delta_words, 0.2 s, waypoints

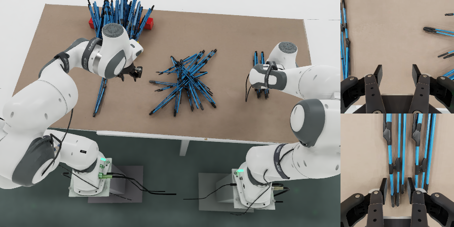R 469 1077 579, 3 100 3, 100 -3 -4, 35. L -188 947 559, -1 100 5, 100 1 -4, 54. Camera 1097, 0 93 38, 100 0 0

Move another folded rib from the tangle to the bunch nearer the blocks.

R left 10 up 52 away 7 tipaway 0 open 1 L right 94 down 6 away 7 tipaway 3 ccw 12 tipleft 1 close 1
